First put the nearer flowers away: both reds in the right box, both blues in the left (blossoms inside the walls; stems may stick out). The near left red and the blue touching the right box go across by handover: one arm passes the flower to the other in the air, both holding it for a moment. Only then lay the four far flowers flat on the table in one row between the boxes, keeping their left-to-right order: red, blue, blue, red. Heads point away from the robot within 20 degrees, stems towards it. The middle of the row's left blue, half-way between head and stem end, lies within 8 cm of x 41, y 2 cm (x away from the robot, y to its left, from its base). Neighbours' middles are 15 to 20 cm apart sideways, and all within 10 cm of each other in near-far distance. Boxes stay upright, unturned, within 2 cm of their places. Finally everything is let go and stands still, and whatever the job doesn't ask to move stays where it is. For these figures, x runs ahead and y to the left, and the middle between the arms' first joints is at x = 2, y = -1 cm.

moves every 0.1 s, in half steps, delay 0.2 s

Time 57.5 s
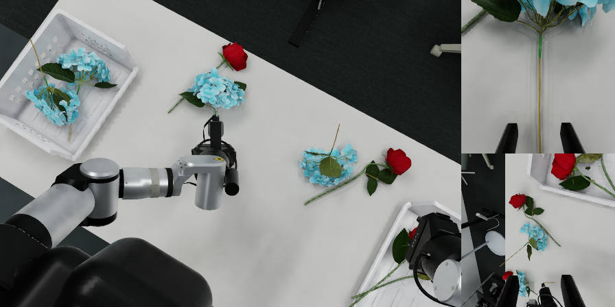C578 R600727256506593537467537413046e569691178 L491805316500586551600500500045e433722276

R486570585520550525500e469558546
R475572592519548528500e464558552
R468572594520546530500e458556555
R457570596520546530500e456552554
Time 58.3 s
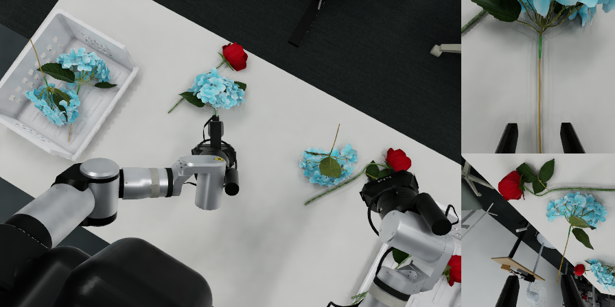C578 R592754290507582557409529470046e556712197 L491805316500586551600500500045e433722276

R434540572512524523500e454524544
R437532563510520520500e458518539
R445522552509516515500e465514530
R455516538506510510500e474510523
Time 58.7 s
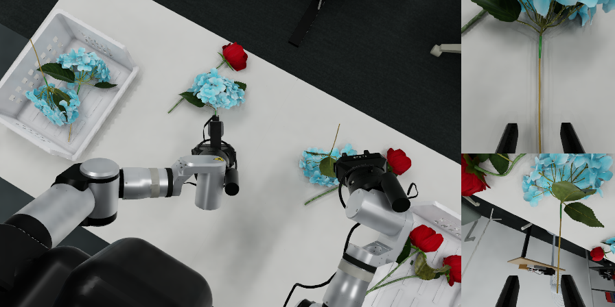C578 R579764307506577563401512495046e546718206 L491805316500586551600500500045e433722276

R472510524503504505500e483504515
R488502512e493500509
hold
hold
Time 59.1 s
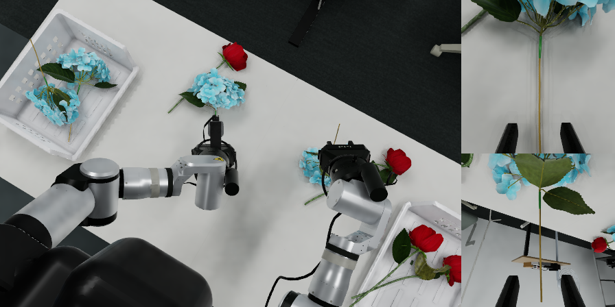C578 R573766311505575565400507500046e542719210 L491805316500586551600500500045e433722276

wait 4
R501504502500500500491 L501502502500500500490
R500506504500500500491 L501504502500500500490
R499506505500500500494 L502504503500500500495
R499506505 L504504502
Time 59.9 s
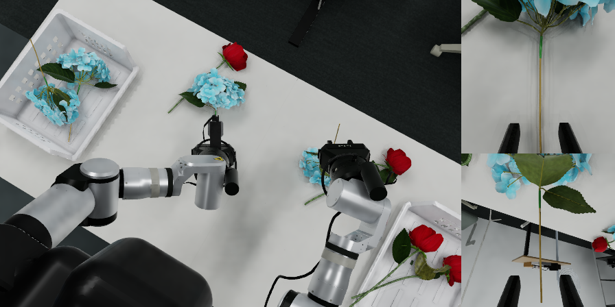C578 R573767312506575566400507500041e542719210 L490805317500586551600500500039e433722276

R500506504 L505502504
R499506505 L505502504
R500506507 L505502504
R500506507 L504504502e504490511
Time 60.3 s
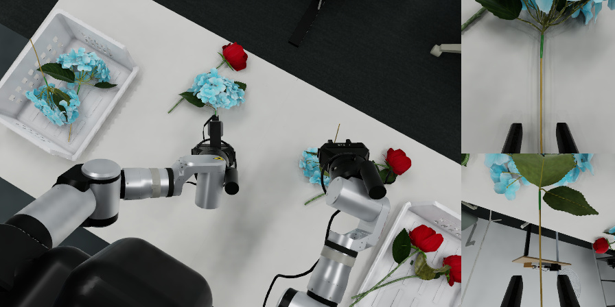C578 R573768313506575566400507501038e542719211 L490806317499586551600501500036e434722275

R500506507 L504502502e504490511
R497506507 L502500511
R499506505 L501502509
R499506505 L500504504
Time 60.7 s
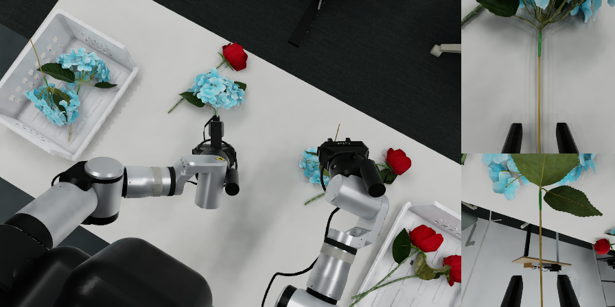C578 R574769314506575565400508500038e541718213 L491807317500586551600500500036e435721276

R500504507 L504502502
R498504508 L504502502
R499504505 L504502502
R499504505500500500493 L504504502499502498494
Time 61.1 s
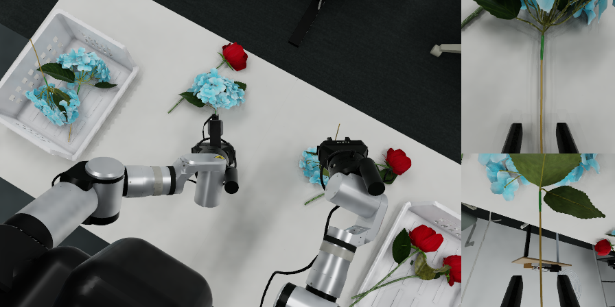C578 R574771315506575565400508501038e541717214 L490808318499586551600501500036e435721276

R499506505500500500493 L505504504500502500494
R498506508 L501506506e510490506
R500506507 L503506505e511490507
R500504507 L503502510
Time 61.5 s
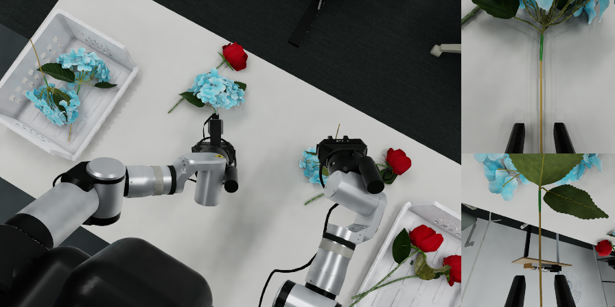C578 R574772316506575565400508501032e541717215 L490809319500586551600501500031e436720276

R499504505 L502502508
R499506505 L505504504
R500506507 L505506504
R498506508 L503506505
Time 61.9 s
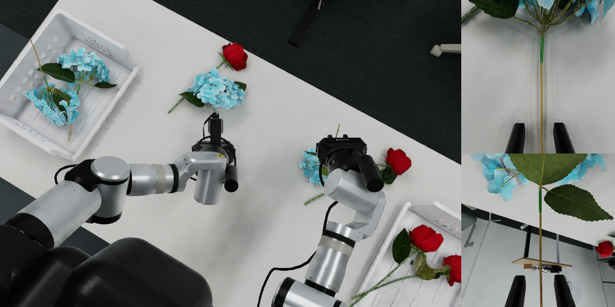C578 R574773317506575565400508501032e541716217 L490810320500586551600501499031e438719276

R498504508 L502504503
R498504508 L505504504
R499502505 L504502502
R499502503 L504502500
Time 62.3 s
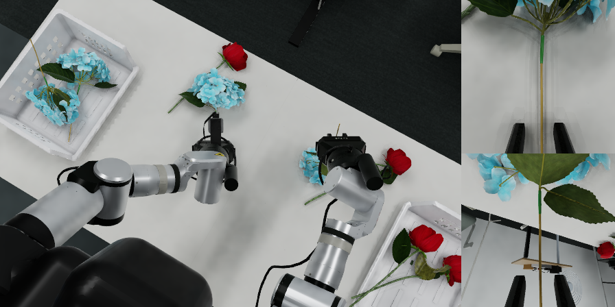C578 R574775319506575565400508501032e540715219 L490812321500586551600501499031e439719275

L503504501
R500502500 L503504501
R498502501 L504504502
L505504501
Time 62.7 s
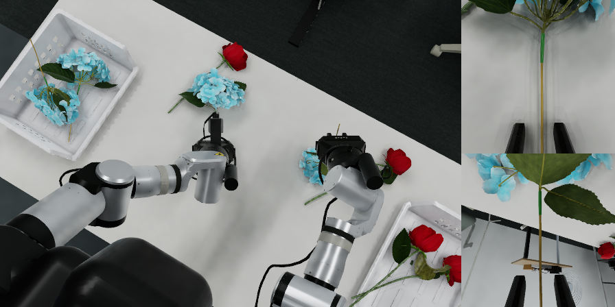C578 R574775319506575565400508501032e540714220 L490813321500586551600501499031e440719274

R500500500 L500500500
L500500500
hold
hold
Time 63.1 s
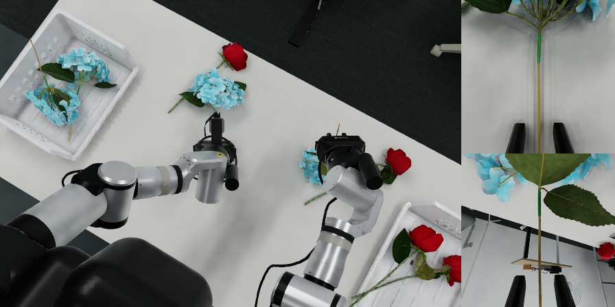C578 R574775319506575565400508500032e540714220 L491813321500586551600500499030e441719274

hold
hold
R500500500500500500469 L500500500500500500470
R500500500500500500469 L500500500500500500470
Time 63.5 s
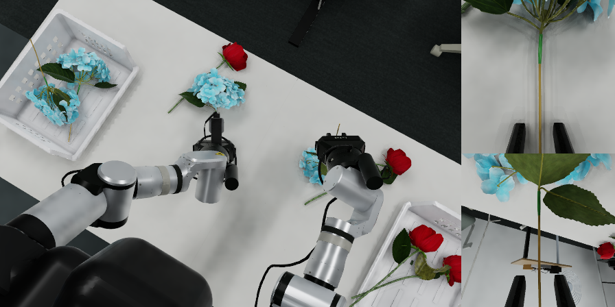C578 R574775319506575565400508500032e540714220 L491813321500586551600501499030e441719274

R500500500500500500483 L500500500500500500484
hold
hold
hold
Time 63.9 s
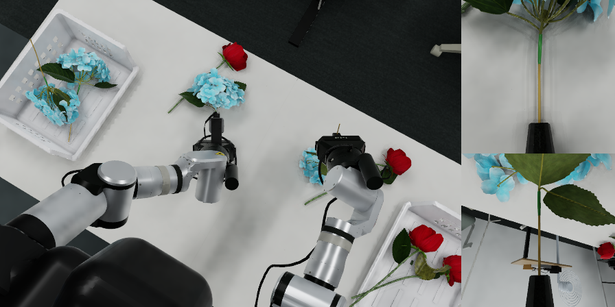C578 R574775319506575565400508500000e540714220 L491813321500586551600501499001e441719274

R500486500 L500486500
R500470500 L500470500
R502448499 L498448501
R501436497 L497434502
R483414487495490487500 L500430504
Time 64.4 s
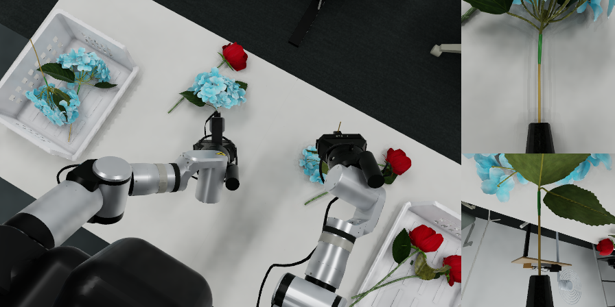C578 R573771319506575566400507500000e541715219 L491809321500586551600501499001e438718277

R466402474491478477500 L499432505
R456396470491474473500 L500432504
R460400468491476473500 L501430506
R476440484495484484500 L501456506
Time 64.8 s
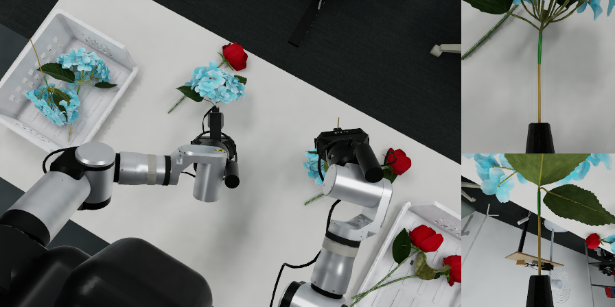C578 R568753316507578563402516490000e544715215 L490795320500586551600501499001e431716284

R495480496499496494500 L502482508
L499496503
L501498502
L502498503
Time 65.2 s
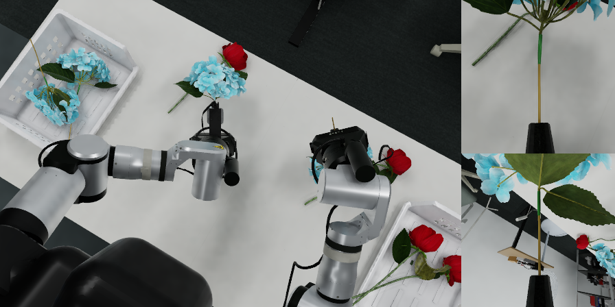C578 R565743313509579561405525481000e547714213 L491789321500586551600501499001e429714287

L500498504
L503496501
hold
hold
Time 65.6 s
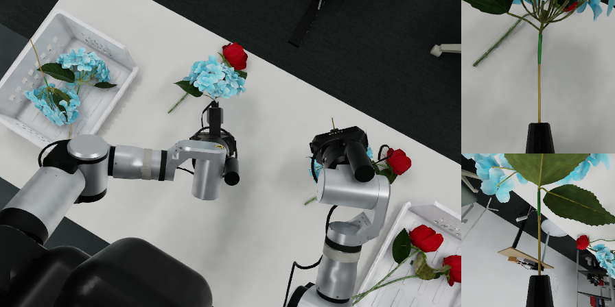C578 R565743313509579561405525481000e547714213 L491788321500586551600501499001e428714287

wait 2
L489526486503516501500e475514494
L465580442503554501500e420542480
L433624377498584504500e374558461
L427608366493570504500e388544460
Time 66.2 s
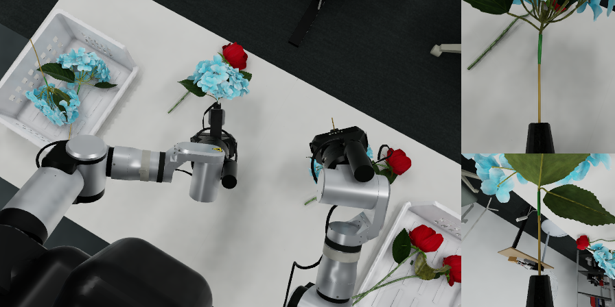C578 R565743313509579561405525481000e547714213 L491791319507585553599499487001e425716286

L457552423494530501500e443520478
L486512480
hold
L496502498
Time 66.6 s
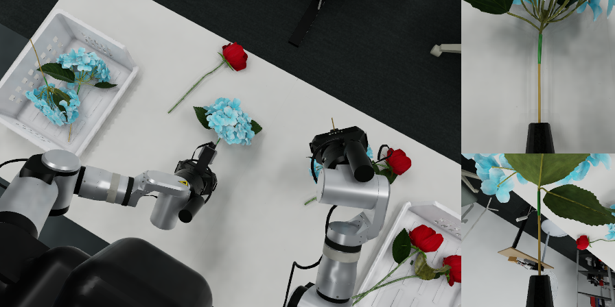C578 R564743313509579561405525481000e547714213 L482806301525586545588500452001e409723281

L496502498
hold
hold
hold
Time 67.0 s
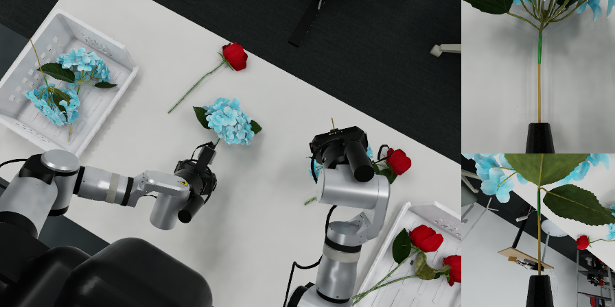C578 R564743313509579561405525481000e546714213 L482806301525586545588500452001e408723281

R499506498498496497500e499502498
R495524496495490487500e498504497
R489548493489480474500e495508496
R483572487481470460500e491512493
R478588483476460452500e489514493
R469600479473448444500e487518489
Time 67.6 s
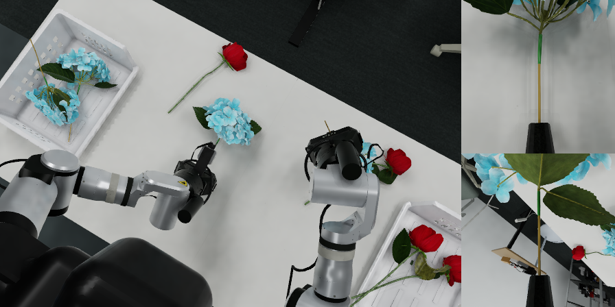C578 R563751312516581556415540466000e545715212 L482807301525586545588500452001e408723281

R465606472469440437500e485520486
R456610466467432433500e482522485
R450608463467426433500e483522482
R442606458465422434500e482522481
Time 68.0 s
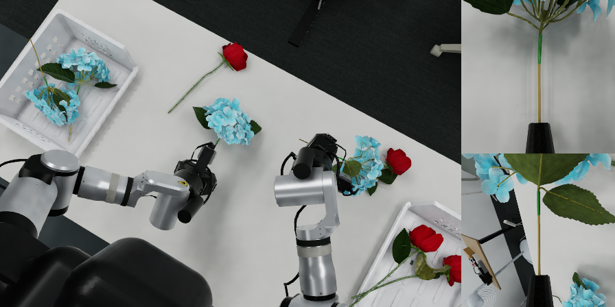C578 R557768308529582550455558432000e543718211 L482807301525586545588500452001e408723281

R436600455465418434500e482520481
R429592452468418438500e483520480
R428584450472420445500e485518479
R428576450475424450500e487516478
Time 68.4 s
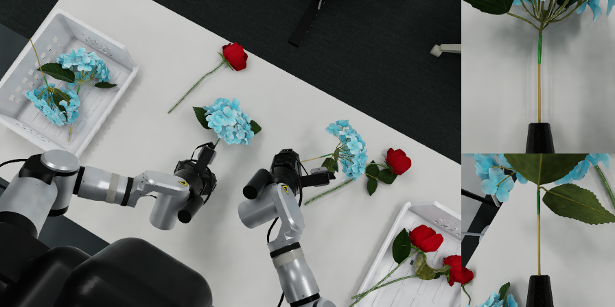C578 R543790299540575552538539416000e539723207 L482807301525586545588500452001e408723281

R435566453477434458500e487514482
R442552458482444466500e489512486
R455538468488458477500e493508488
R475524478492476486500e495504491
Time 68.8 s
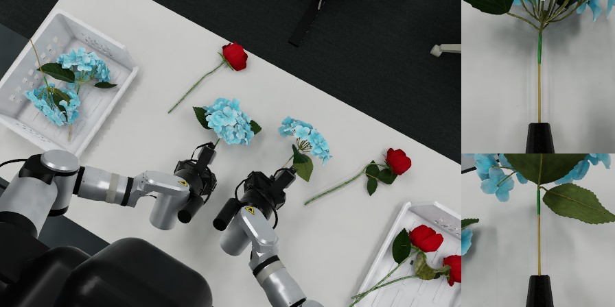C578 R531801292536572559579511439000e537725204 L482807301525586545588500452001e408723281

R494510490497492495500e498502497
R498504497
R501502497
hold
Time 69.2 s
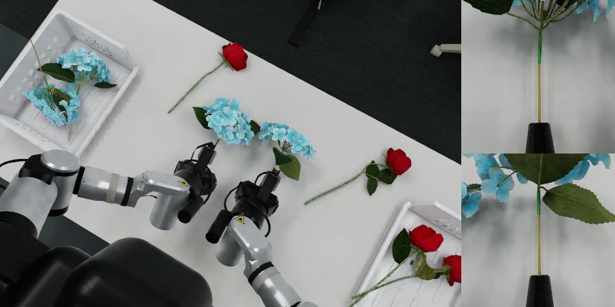C578 R526805288533571562587501451000e536726202 L482807301525586545588500452001e408723281

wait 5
R500514500 L500512500
R500526500 L500524500
R497526499 L501528497
R496520500 L502520496
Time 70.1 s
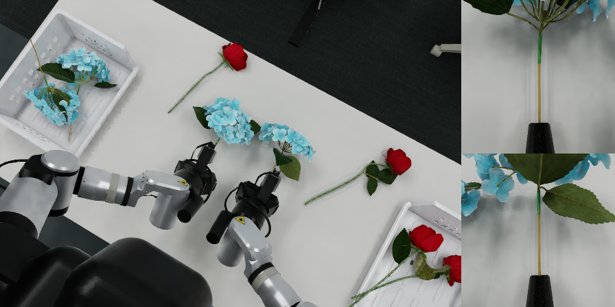C578 R527808288533572561587501451000e535726202 L481809301525586545588500452001e409724280

R497516499 L502516496
R497508499500500500526 L501510497500500500526
R498502501500500500526 L501504497498500501526
R498500501500500500519 L503502498498500501517
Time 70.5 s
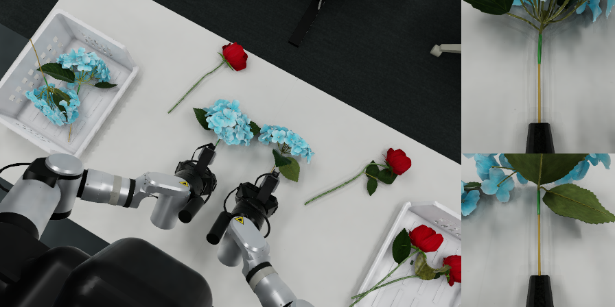C578 R527811288533572561587501451004e533727203 L481812301525586545588500452005e410725279

L503500498
L504498500
L504498500
hold
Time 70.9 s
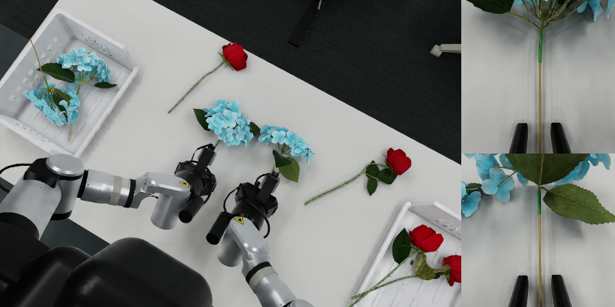C578 R526811288533572561587501451026e533727203 L481812301524586545588500452025e410725279

R498486497 L500484496500500500505
R495472491 L496470493500500500505
R491452482500500500517 L492450491500500500519
R492440475500500500517 L487438487500500500516
R519418482497516502510 L478430525494512506509
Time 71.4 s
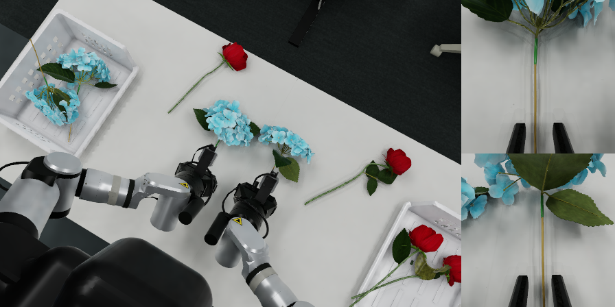C578 R525807287533572561587501452030e535727202 L482808299524586545588500452033e408723281

R547404488493530504500 L467428566488524514500
R534434503498520504500 L478448569496514509500
R513476506 L496478533
hold
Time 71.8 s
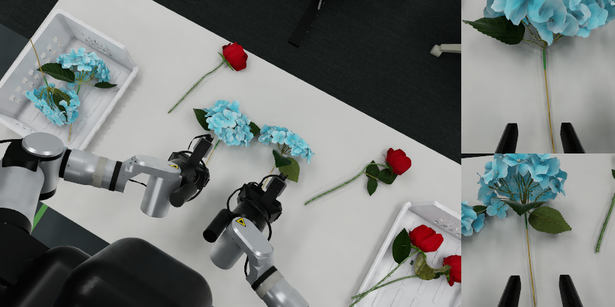C578 R529791284539574555581501441042e541724199 L477795305523590537583502444046e403716289

hold
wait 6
L498504504500502500500e497500499
L490518515497506502500e495498503
L478534534493508504500e493494504
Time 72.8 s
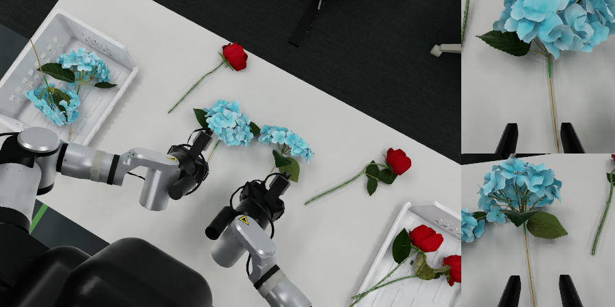C578 R530790284539574554580501440042e542723200 L477794307524590537582502443046e402714291

L468544556491510505500e491492505
L462546574493510504500e490490506
L456540589497506499500e488488507
L452530603501504495500e486486508
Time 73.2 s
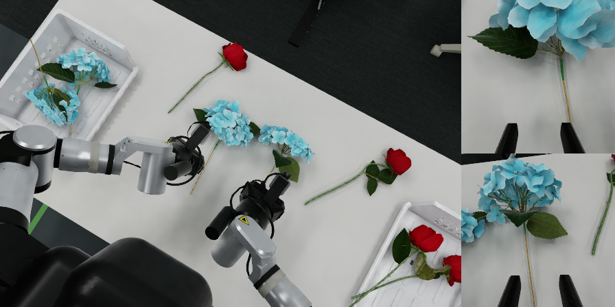C578 R530790284539574554580501440042e542723200 L473801314524592530577501436046e400712292

L449516614507502491500e487486510
L449502617510500489500e488488507
L450492607513498490500e490490506
L456490587512496493500e491492505
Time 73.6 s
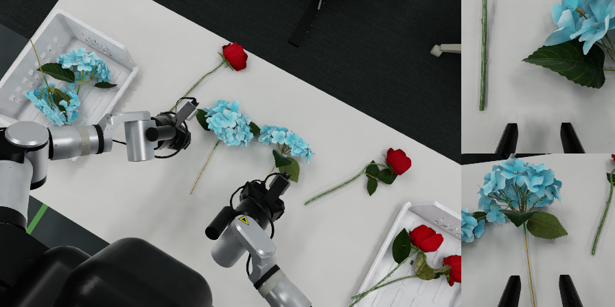C578 R530790284539574554580501440042e542723200 L464806334530590530573498432046e398710293

L471494552510498497500e497496502
L489496521e498498501
hold
hold
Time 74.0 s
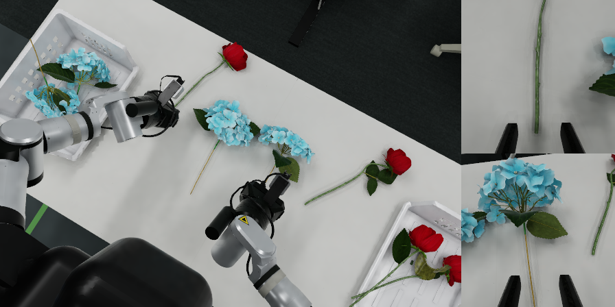C578 R530790284539574554580501440042e542723200 L457805349534586537574500433046e397709294

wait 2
R509506499497504499500e499500503
R537520499494512501500e501498509
R568538497490522506500e504494514
R595548492486532508500e505490520
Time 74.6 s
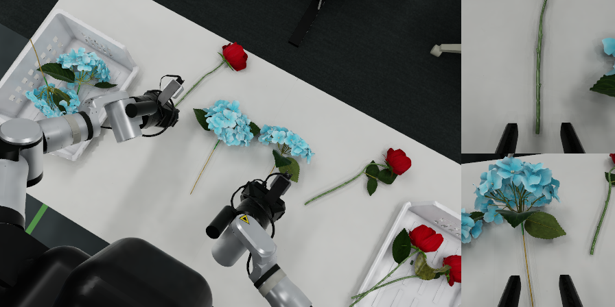C578 R532791284540575552579500439042e542723200 L457805349534586537574500433046e396708294

R609548488486540511500e505488525
R607542485489544513500e505488525
R592532482492542514500e504488523
R570524481496534512500e503490517
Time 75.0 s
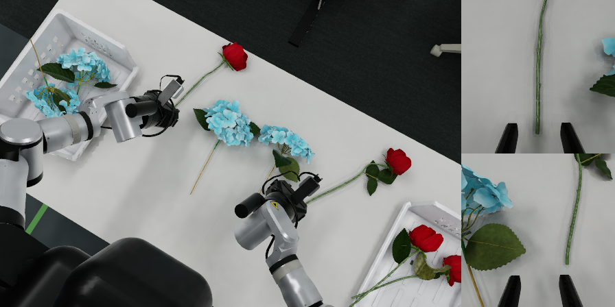C578 R553801281545584532559499419042e543721204 L457805349534586537574500433046e396708294

R540514490498522508500e502494511
R516506495499508503500e500498504
hold
hold
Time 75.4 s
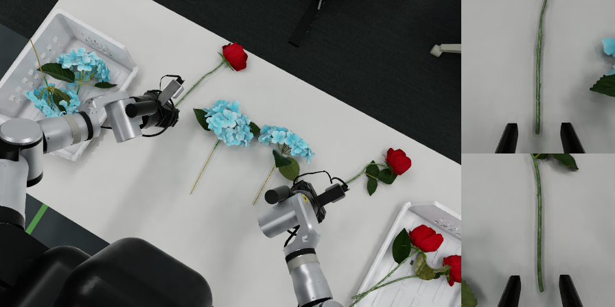C578 R563805278545587522545500411042e544719207 L457805349534586537574500433046e396708294

hold
hold
R505512504500500500490 L503512505500500500490
R510522506500500500490 L507522508500502500490
R509520504500502500494 L510520506500502500494
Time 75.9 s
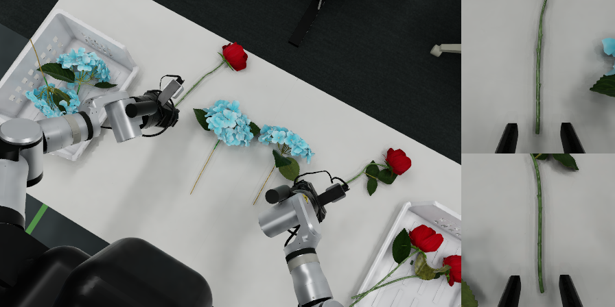C578 R563805278544587522545500410041e544719207 L457805349534586538574500433044e397709294

R508520505500500500493 L513518506500500500493
R510522508500500500493 L515522510499500498494
R511526507 L517526509
R507518508 L514518508
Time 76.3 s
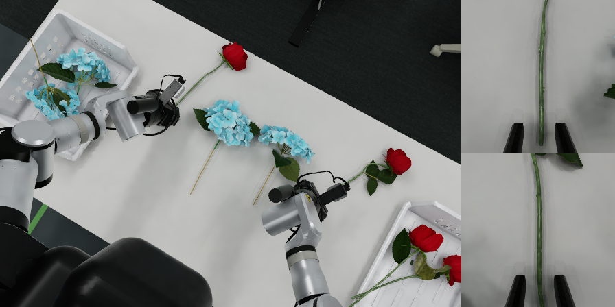C578 R566809279544587522544500410030e541720210 L457810351534586537573501432032e402710294

R502508503498500501473 L510508501500500500469
R499502503500500500473 L507500500500500500469
R498500501500500500486 L504500500500500500484
hold
